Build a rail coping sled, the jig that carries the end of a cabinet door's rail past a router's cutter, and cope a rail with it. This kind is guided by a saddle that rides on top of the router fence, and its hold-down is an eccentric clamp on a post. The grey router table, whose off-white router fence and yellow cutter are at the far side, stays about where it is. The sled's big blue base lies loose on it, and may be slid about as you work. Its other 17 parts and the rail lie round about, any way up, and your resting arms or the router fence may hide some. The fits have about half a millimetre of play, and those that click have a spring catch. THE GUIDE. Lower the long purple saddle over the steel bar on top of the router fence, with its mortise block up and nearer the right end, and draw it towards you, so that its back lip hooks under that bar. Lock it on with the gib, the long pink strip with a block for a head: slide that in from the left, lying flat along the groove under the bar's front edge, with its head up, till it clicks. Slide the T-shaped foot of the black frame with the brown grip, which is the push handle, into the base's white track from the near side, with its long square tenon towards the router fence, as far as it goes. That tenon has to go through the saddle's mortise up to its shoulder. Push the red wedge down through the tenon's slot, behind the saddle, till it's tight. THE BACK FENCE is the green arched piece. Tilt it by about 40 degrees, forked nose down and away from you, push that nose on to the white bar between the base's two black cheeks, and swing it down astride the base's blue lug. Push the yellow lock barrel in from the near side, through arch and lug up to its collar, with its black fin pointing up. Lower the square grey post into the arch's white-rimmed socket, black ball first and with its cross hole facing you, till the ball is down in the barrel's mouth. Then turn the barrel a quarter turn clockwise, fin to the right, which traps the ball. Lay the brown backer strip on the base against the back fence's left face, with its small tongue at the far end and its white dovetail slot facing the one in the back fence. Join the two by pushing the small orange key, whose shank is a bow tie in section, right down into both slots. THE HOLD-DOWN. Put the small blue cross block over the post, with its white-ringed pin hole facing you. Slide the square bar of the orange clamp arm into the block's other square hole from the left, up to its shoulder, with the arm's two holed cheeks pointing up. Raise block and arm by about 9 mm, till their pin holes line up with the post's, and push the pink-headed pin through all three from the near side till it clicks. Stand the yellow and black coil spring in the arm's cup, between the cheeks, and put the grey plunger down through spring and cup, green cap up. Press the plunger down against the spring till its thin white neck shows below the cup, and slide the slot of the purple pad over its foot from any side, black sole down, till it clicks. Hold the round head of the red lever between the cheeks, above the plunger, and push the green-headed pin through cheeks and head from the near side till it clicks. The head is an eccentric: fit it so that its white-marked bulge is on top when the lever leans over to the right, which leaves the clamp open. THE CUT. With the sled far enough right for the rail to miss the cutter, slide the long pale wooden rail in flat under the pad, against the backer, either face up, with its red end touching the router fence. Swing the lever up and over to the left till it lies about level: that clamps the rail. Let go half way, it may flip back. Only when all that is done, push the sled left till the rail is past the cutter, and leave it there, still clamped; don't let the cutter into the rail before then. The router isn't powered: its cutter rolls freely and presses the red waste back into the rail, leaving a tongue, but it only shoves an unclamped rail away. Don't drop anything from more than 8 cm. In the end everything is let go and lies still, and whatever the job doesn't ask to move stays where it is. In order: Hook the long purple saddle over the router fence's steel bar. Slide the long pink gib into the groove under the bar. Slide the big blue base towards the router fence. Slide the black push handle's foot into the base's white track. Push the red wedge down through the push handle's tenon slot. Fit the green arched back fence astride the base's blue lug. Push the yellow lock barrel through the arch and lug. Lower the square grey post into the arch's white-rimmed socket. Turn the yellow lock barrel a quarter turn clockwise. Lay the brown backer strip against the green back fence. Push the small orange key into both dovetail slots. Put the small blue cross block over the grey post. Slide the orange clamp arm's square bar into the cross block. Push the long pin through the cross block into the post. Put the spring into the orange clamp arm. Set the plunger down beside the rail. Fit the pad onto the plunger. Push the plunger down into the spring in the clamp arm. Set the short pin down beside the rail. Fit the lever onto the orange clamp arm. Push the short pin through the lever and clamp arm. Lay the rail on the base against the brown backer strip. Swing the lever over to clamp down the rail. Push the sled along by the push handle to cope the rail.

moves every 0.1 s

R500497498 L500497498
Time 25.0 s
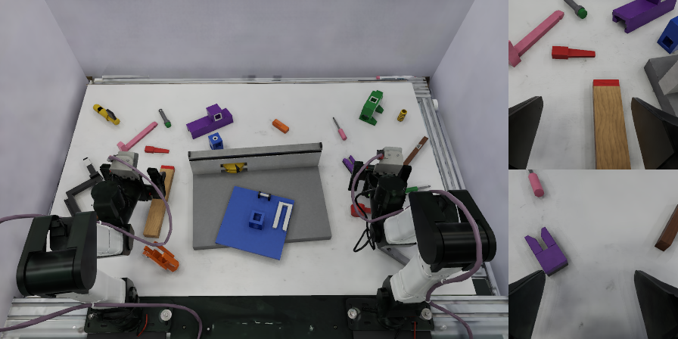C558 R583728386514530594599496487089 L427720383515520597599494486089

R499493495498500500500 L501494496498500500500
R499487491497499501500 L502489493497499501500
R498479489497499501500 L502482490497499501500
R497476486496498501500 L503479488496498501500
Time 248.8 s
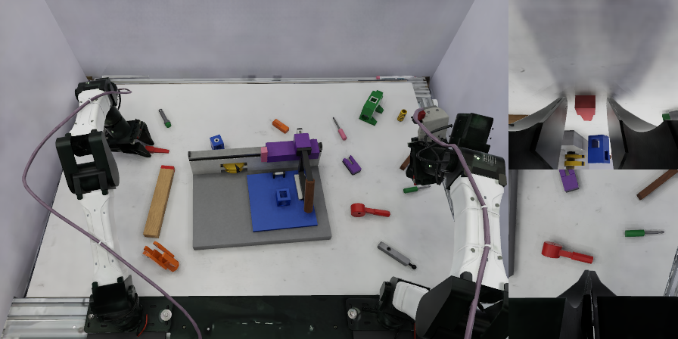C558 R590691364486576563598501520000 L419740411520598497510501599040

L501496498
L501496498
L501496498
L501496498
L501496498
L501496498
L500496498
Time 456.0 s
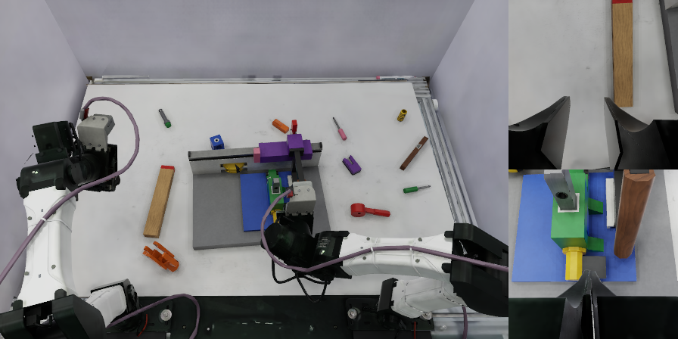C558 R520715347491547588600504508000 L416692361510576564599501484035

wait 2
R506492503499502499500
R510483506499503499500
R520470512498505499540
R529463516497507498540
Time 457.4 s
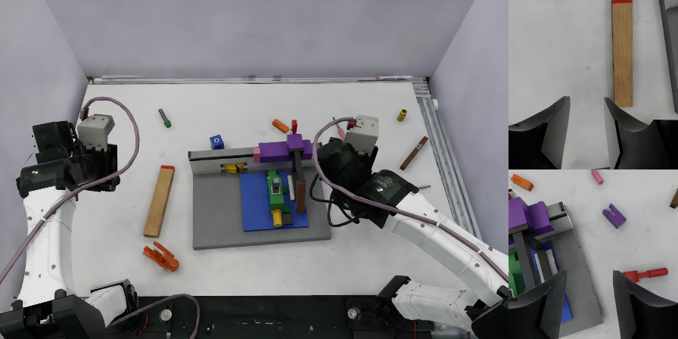C558 R552684366520552583597502475046 L416692361510576564599501484035

R519500511491500498500
R522504514491500499500
R530503520491503499500
R521502516493501500500
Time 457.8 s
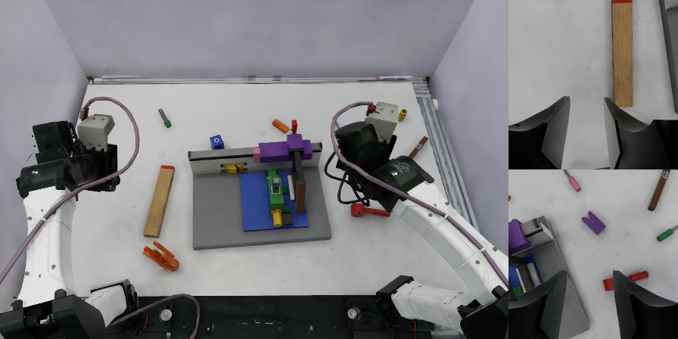C558 R562682370527556579595500468046 L416692361510576564599501484035

R517504517493500500500
R519508519493500501500
R528509524492502501500
R521508519494501501500
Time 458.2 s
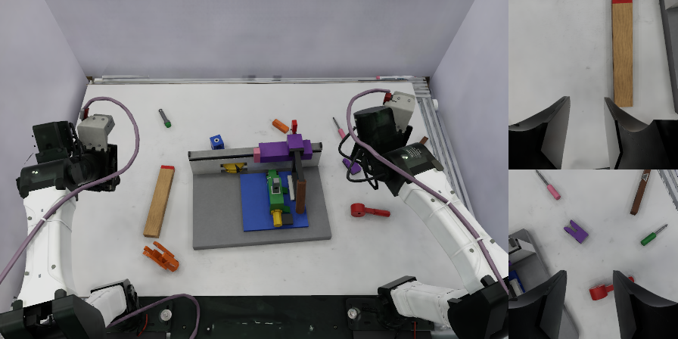C558 R572682375533559573592498460046 L416692361510576564599501484035

R517509520496500502500
R517512522497500503500
R525514529497502504500
R531518532497504504500
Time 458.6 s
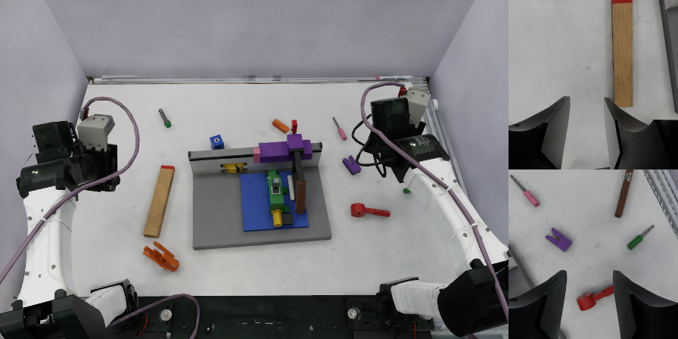C558 R581686379538563567589495454046 L416692361510576564599501484035

R529519534499503504500
R526520533500502504500
R526521533501502504500
R526524533501502504500
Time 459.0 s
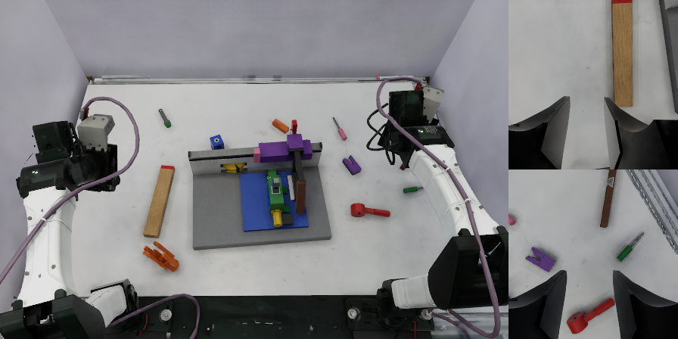C558 R592693385543566561584495446046 L416692361510576564599501484035

R525524532502502504500
R524526532502502504500
R524528531503502504500
R520525528503501503500
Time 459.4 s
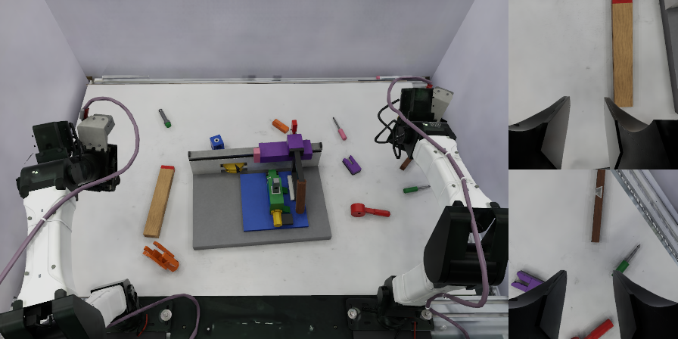C558 R601701391546568557580495440046 L416692361510576564599501484035

R521527528503501503500
R522530527503501503500
R516525523503499503500
R516528522502500503500
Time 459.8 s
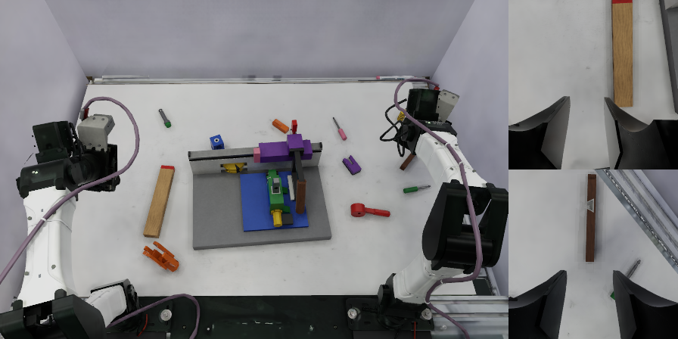C558 R608707395549569554577496437046 L416692361510576564599501484035

R515528521503499503500
R511523518502499503500
R512526517502499503500
R510524516502499503500
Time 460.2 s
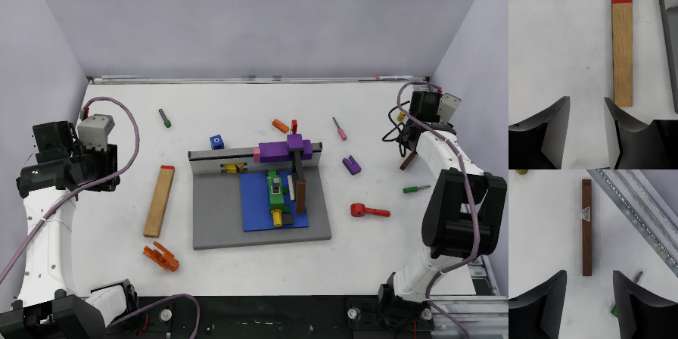C558 R613714399550569553575496434046 L416692361510576564599501484035

R508520516503498503500
R508522514502498503500
R506519513502498503500
R505519512503498502500
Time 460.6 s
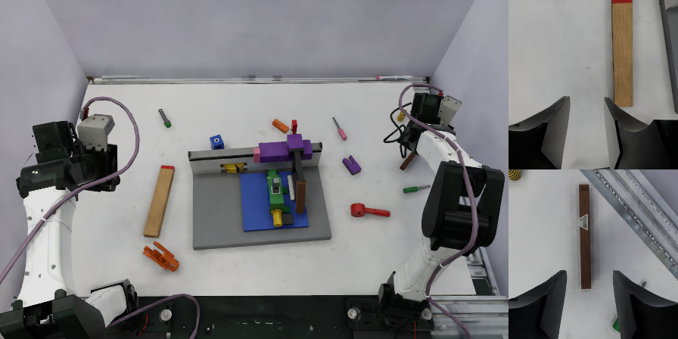C558 R615718401550569552574497433046 L416692361510576564599501484035

R503516510502498502500
R503515510502497502500
R502516508501497502500
R503519508501497502500
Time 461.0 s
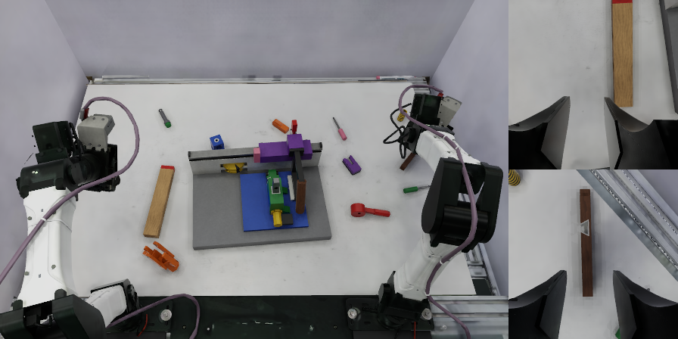C558 R616720402551568552574497432046 L416692361510576564599501484035

R502518507501497503500
R502517507501497503500
R501517506501497503500
R500516505501496502500
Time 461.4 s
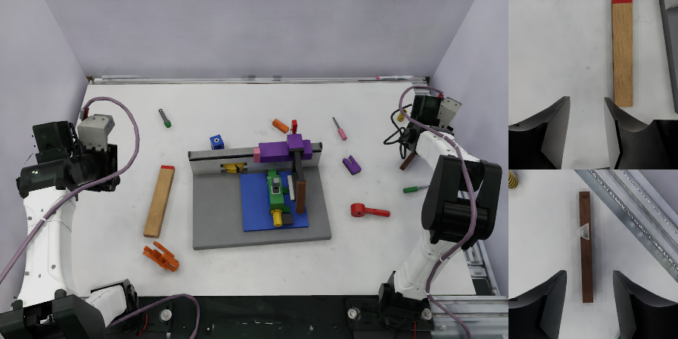C558 R617722403551568553573498432046 L416692361510576564599501484035

R499515504500496502500
R499514503500496502500
R499515502499497503500
R498515502499497503500
R498515502499497503500
